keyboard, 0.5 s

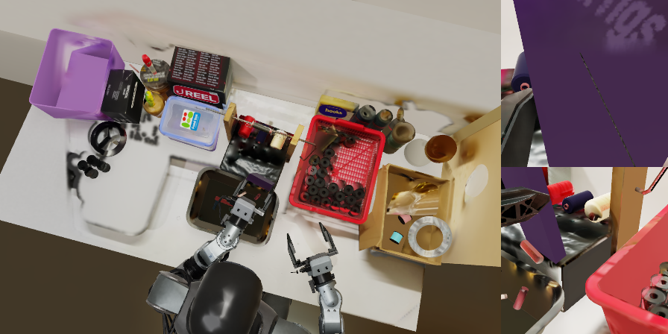R 136 1066 44, -32 5 95, 95 0 32, 81. L 23 1080 173, 51 5 86, 86 0 -51, 62. Camera 1237, 0 98 20, 100 0 0

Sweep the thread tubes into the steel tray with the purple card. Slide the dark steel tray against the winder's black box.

L> a10 r11 s14 e2 x17
